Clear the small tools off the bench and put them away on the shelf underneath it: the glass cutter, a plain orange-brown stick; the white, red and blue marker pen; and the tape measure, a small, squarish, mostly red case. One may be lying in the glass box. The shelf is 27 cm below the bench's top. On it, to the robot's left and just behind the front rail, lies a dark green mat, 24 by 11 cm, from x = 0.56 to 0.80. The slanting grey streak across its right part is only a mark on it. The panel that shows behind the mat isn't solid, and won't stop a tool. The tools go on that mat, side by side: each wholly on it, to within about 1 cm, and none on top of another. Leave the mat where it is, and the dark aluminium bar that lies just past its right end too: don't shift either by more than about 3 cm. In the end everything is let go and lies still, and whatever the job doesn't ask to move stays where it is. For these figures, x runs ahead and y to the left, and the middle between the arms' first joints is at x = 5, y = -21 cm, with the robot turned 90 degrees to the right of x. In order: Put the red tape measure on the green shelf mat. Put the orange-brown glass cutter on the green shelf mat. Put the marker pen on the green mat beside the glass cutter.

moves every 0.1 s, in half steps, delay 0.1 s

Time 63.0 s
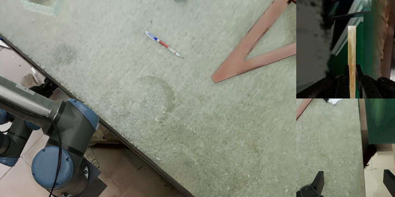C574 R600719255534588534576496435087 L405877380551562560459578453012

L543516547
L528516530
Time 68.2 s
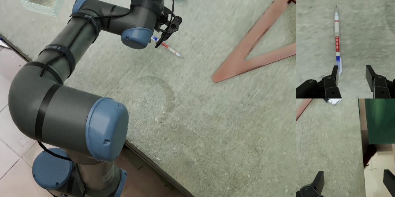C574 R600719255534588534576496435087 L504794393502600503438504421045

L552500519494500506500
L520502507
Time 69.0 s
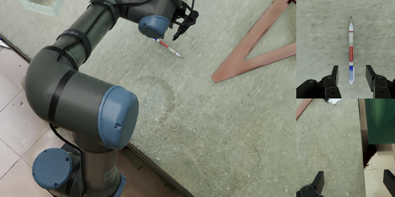C574 R600719255534588534576496435087 L513795396499600499438499421045

L496554497
L495572496
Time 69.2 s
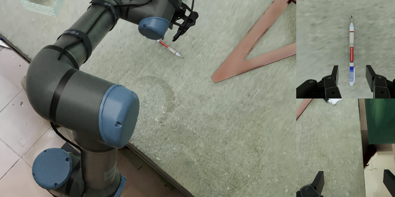C574 R600719255534588534576496435087 L513797396499600500438499421045

L495576496
L496564497
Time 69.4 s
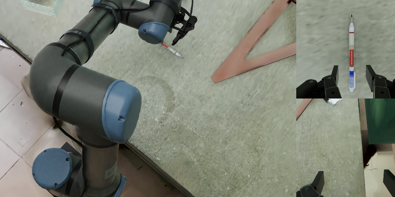C574 R600719255534588534576496435087 L513804396499600500438499421045

L497556499
L497556499
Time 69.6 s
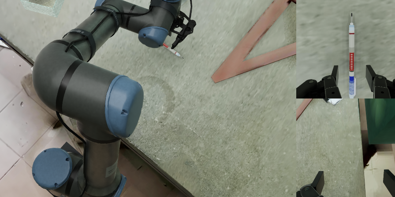C574 R600719255534588534576496435087 L513809395499600500438499421045

L497548499
L497540499
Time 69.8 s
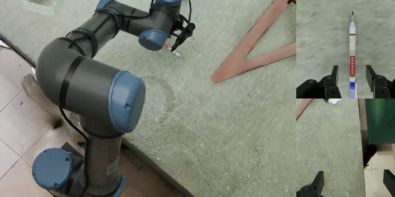C574 R600719255534588534576496435087 L513814395499600500438499421045

L497524499500500500460
L497512499500500500460
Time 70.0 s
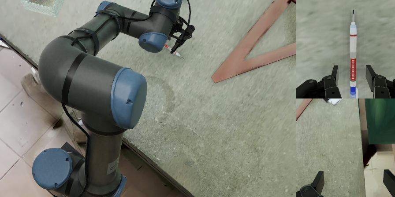C574 R600719255534588534576496435087 L513817395499600500438499421045

L497502499500500500460
L497502499500500500470
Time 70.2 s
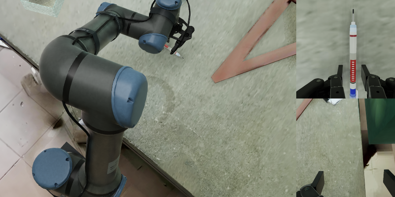C574 R600719255534588534576496435087 L513818395499600500438499421023

L497500499500500500485
L497500499500500500490
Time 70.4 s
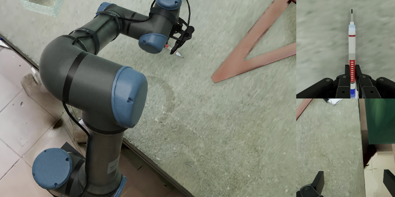C574 R600719255534588534576496435087 L513818395499600500438500421010

L497490499500500500490
L497482499500500500490
L500454500
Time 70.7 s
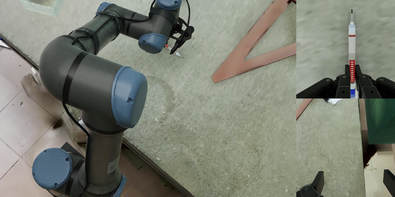C574 R600719255534588534576496435087 L513818395499600500438499421010

L501434502
L499418503
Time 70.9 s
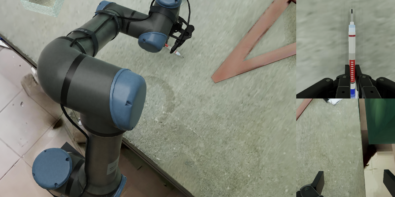C574 R600719255534588534576496435087 L513814395499600499438499421010

L498420501
L501436502
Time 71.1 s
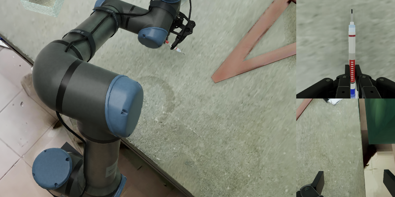C574 R600719255534588534576496435087 L513807395499600499438499421010

L501454502
L501480502
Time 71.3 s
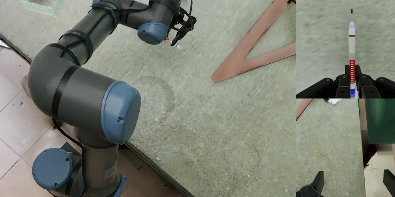C574 R600719255534588534576496435087 L513802395499600500438499421010

L501488502
hold
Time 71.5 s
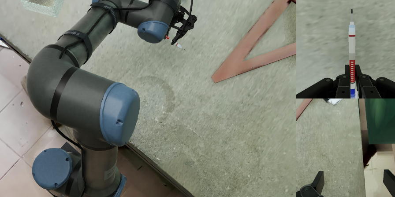C574 R600719255534588534576496435087 L513800395499600500438499421010

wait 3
L489496497
L475496493501500497490
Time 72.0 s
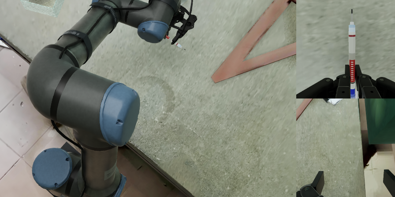C574 R600719255534588534576496435087 L513800395499600500438499421010

L444498481504500495490
L419498475508500493490
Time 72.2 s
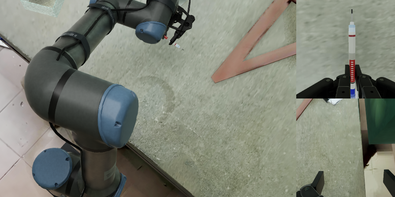C574 R600719255534588534576496435087 L510799395500600500438500421010

L384496462511500491490
L365492457512502489490
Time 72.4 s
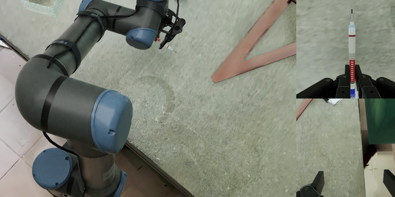C574 R600719255534588534576496435087 L502799392502600503438504421010

L352492450514502488490
L351492451514502488490
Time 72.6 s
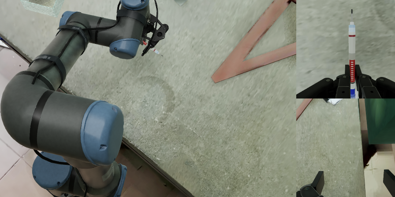C574 R600719255534588534576496435087 L489798388506600507438509422010

L351494451516500488490
L348494450515500487490
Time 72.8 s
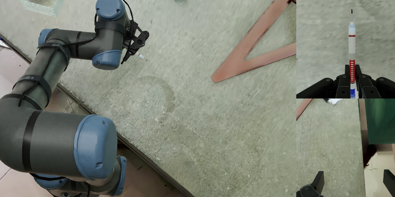C574 R600719255534588534576496435087 L476798383510599511438515423010

L351492451515500487490
L348492450515502487490
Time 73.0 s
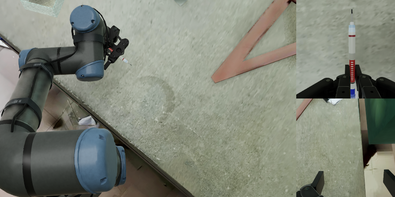C574 R600719255534588534576496435087 L462797379514598516439521424010

L351492451517502486490
L350494449519502485490
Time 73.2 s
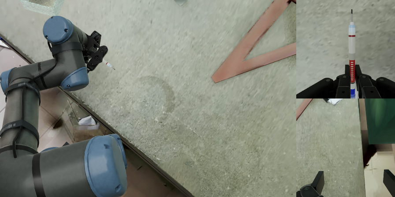C574 R600719255534588534576496435087 L449796375518596521439528425010

L351494451521500484490
L350494449521500484490
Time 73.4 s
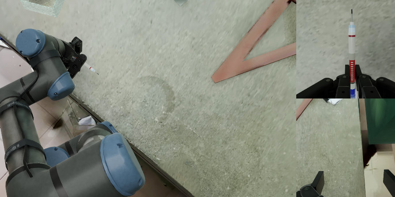C574 R600719255534588534576496435087 L435795370523594527441535428010

L351496451522500483490
L351500451522502483490
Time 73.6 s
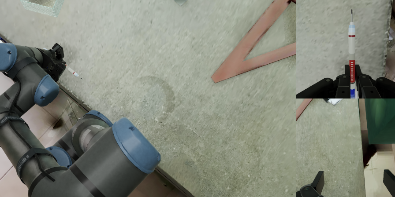C574 R600719255534588534576496435087 L422795366528590533443543430010

L358524456522502483490
L366546461522502483490
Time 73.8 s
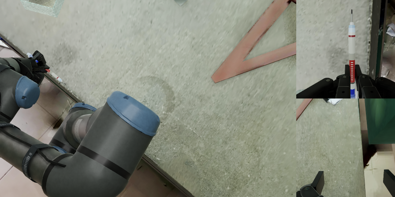C574 R600719255534588534576496435087 L408795361533586539445551434010

L393588473518500483490
L412612483515500487490
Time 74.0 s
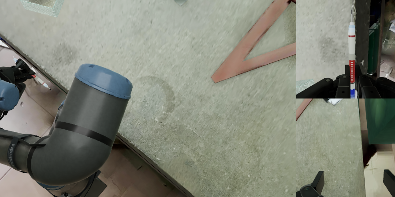C574 R600719255534588534576496435087 L396800358537582544447558438010

L448642497510500490490
L468652504509500492490
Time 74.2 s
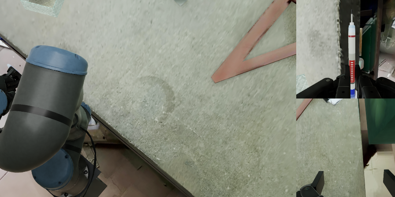C574 R600719255534588534576496435087 L389811357540578548450562440010

L487660510506500494490
L488660511506500494490
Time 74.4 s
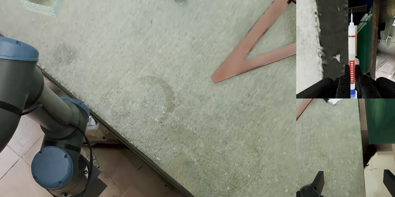C574 R600719255534588534576496435087 L386824358542576550451565442010

L490660510504500495490
L489660513506500494490
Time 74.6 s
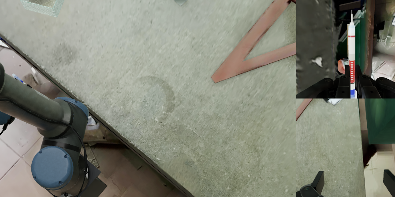C574 R600719255534588534576496435087 L385839359543575551452567443010

L498654522504500495490
L509646532504500495490
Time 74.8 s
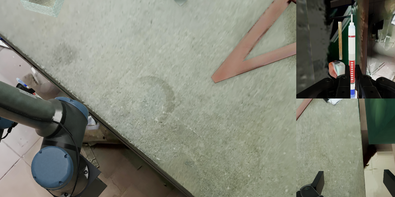C574 R600719255534588534576496435087 L384853360544573552453568444010

L531616551
L545590564503500498490
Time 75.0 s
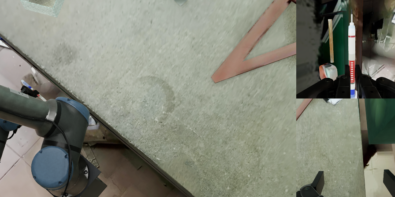C574 R600719255534588534576496435087 L385866363545572553453569445010

L565556578
L571538584
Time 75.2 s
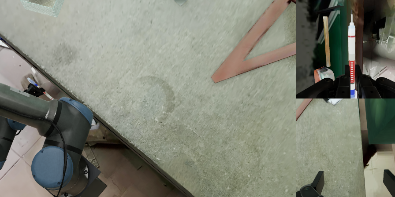C574 R600719255534588534576496435087 L389873369545572553454570446010

L570522580
L564520572
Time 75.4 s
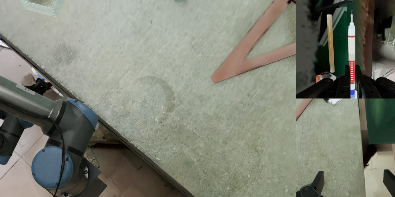C574 R600719255534588534576496435087 L395876377545571554454570446010

L543518547
L528518530
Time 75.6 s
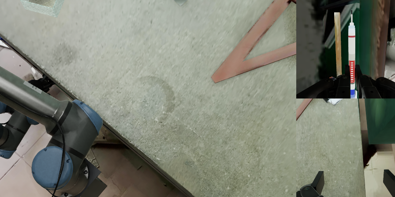C574 R600719255534588534576496435087 L401878383545571554454570446010

L513516511
L508516507
